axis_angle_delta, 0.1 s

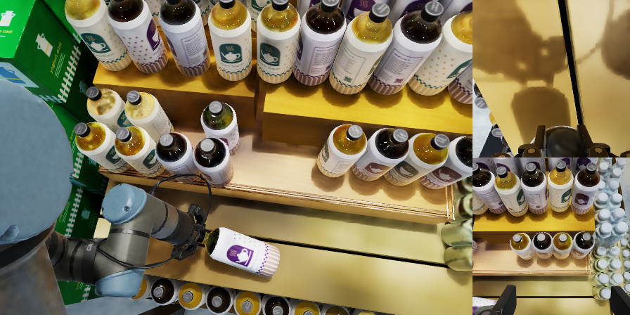R 380 -365 703, 48 1 -88, 0 -100 -2, 88. L 319 104 98, -6 -34 -94, 98 -18 0, 32. Camera 271 -47 953, 31 11 -95, 15 -99 -6

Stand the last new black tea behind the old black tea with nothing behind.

right gripper: 8.8
left position: -0.1 -0.2 1.0; rotation: -0.97 0.04 0.23 0.1; gripper: 0.0
